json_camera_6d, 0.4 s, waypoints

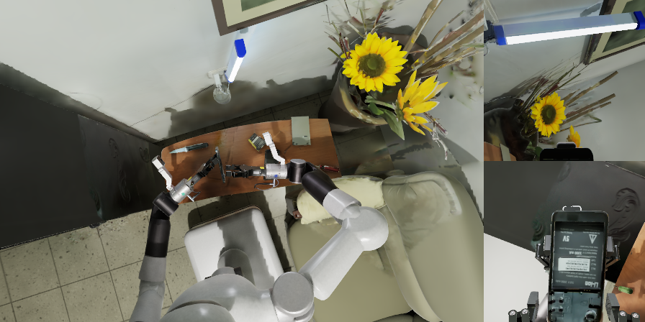R -45 36 1168, -100 -2 -8, -7 -27 96, 68. L -99 -4 1159, 73 -67 -14, 6 27 -96, 59. Camera 1308, -1 -8 -100
{"right": {"position": [-0.045, 0.036, 1.168], "rotation": [0.040, -0.964, -0.264, -0.072, -0.266, 0.961], "gripper": 0.068}, "left": {"position": [-0.099, -0.004, 1.159], "rotation": [-0.678, -0.697, -0.235, 0.059, 0.266, -0.962], "gripper": 0.059}}

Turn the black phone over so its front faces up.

{"right": {"position": [0.008, 0.039, 1.186], "rotation": [0.046, -0.965, -0.259, 0.154, -0.250, 0.956], "gripper": 0.069}, "left": {"position": [-0.092, 0.002, 1.176], "rotation": [-0.525, -0.754, -0.396, 0.250, 0.309, -0.918], "gripper": 0.047}}
